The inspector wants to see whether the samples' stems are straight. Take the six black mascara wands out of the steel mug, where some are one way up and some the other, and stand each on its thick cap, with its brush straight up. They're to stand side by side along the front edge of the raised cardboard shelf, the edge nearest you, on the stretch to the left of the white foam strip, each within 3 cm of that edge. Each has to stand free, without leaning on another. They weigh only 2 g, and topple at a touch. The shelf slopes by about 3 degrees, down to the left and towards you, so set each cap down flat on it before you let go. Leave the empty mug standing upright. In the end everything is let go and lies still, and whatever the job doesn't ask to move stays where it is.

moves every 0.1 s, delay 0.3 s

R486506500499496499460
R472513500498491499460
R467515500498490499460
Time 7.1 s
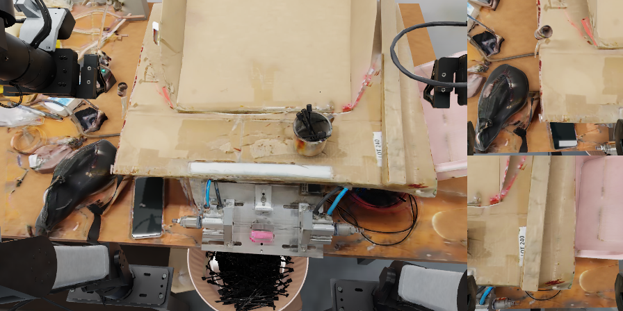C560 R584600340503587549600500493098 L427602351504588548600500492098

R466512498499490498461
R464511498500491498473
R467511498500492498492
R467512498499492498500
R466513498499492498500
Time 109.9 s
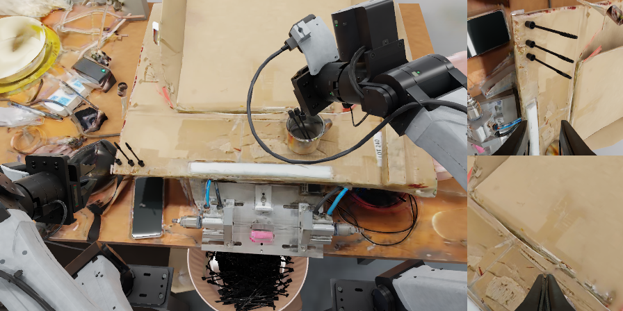C560 R523610358460566564581492559003 L433621318519574564503434575023

R490485501504496501498
R475482503504491503498
R473483504504490503498
R468493503502487503498
R463497502502485504498
R462498501502485504498
R460499498502484505498
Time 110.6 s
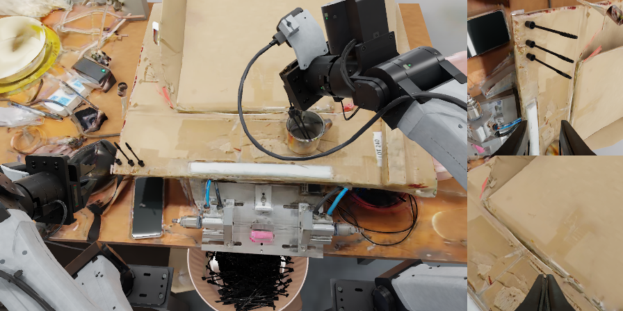C560 R516607359454563562576492564003 L433621318519574564503434575023

R458498496502483505498
R461498496502484505498
R461499494502483505498
R460500492502482505498
R462498492503483505498
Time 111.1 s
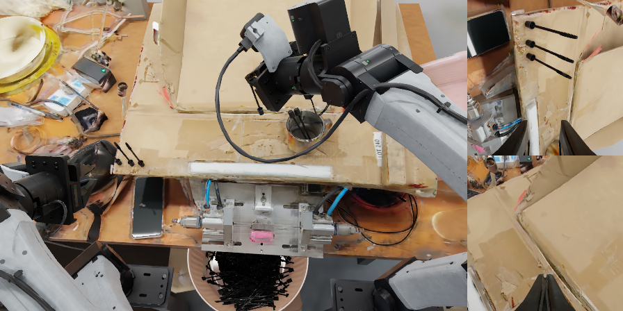C560 R500610360439560552562496578003 L433621318519574564503434575023

R462499489502483505498
R460500488502482506498
R464499488502484506498
R464502486502483506498
R463502484502482506498
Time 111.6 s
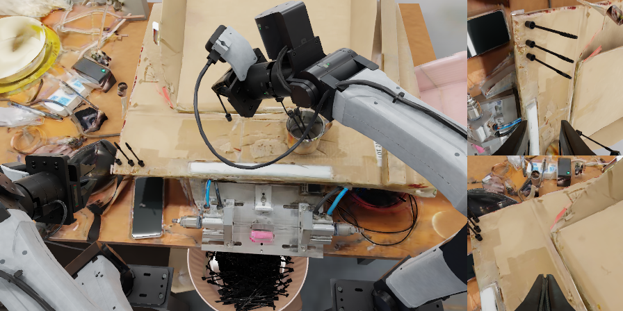C560 R485613357426555538544498590003 L433621318519574564503434575023

R466501484502484505498
R466503481502483505498
R465502480502482506498
R469501482502484506498
R469504479502483506498
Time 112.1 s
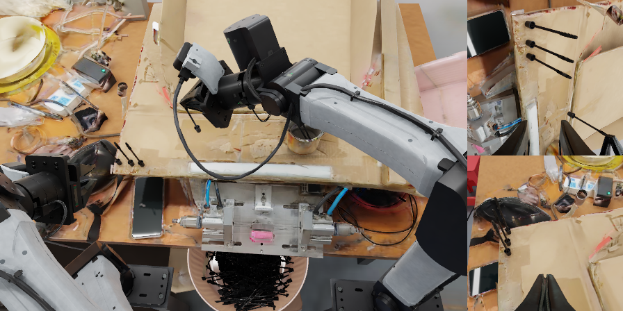C560 R470617352416550521523499597003 L433621318519574564503434575023

R471504479502484506498
R472504479502484506498
R482501485501489504498
R488503491501492503498
R491504495501495503498
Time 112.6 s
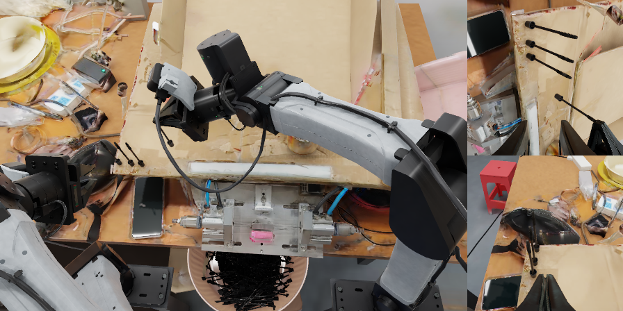C560 R457621344410543503503498600003 L433621318519574564503434575023

R491508496501496502498
R493512496500497501498
R495513496
R497515496499498499498
R498518495498498499498
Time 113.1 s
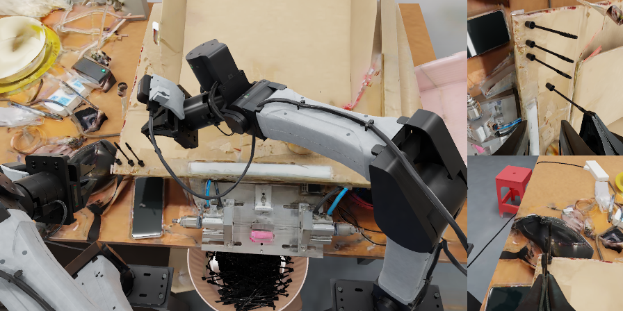C560 R452623341408539496494496600003 L433621318519574564503434575023

R498520494498497498498
R499521494497498498498
R500518494497498498498
R501514495497499498498
R501512496497499498498
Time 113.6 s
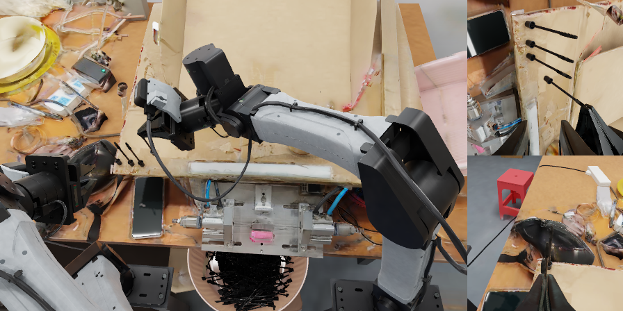C560 R450625341407537495492494600003 L433621318519574564503434575023

R501511496498499498498
R501511496498499498498
R502511496498499498498
R502511496498499498498
R501511496498500498498
R502511497498500498498
R502511497498500497498
R502512497497500497498
R502511497498500497498
R502511497498500497498
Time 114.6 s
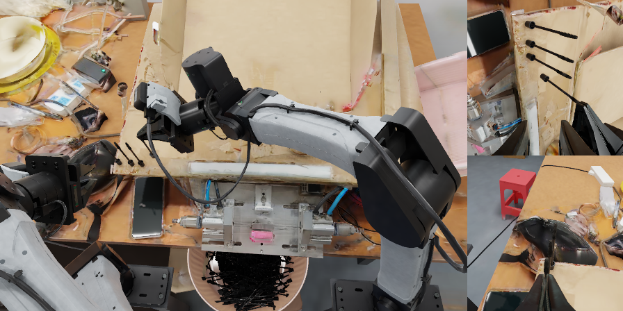C560 R449626341407537494491494599003 L433621318519574564503434575023

R502511497498500497498
R502511497498500497498
R502511497498500498498
R502510498
R501508499
R501505500
R500504500
R500504500
R500504500
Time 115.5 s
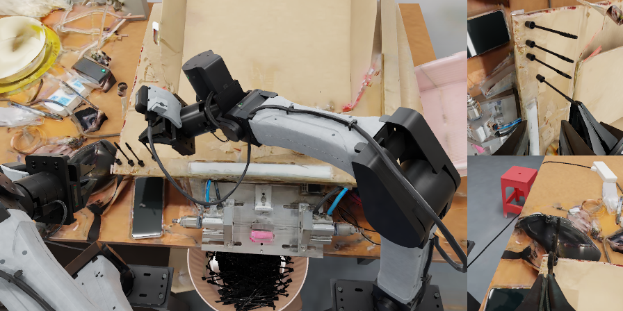C560 R450628340408538493490496599003 L433621318519574564503434575023

R500504500
R501504499
R501503500
R500502500
R500501500
hold
R499503501496499501498
R497505502493497503498
R497505503493497503498
R500502503494498502498
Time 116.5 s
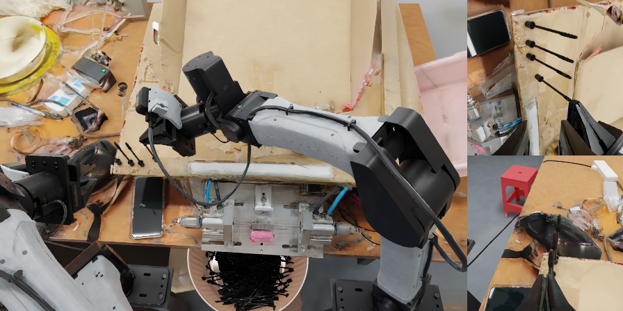C560 R450629340408538493490496599003 L433621318519574564503434575023

R501497503496499502498
R501493503498500503498
R501495505
R502497504
R503498504
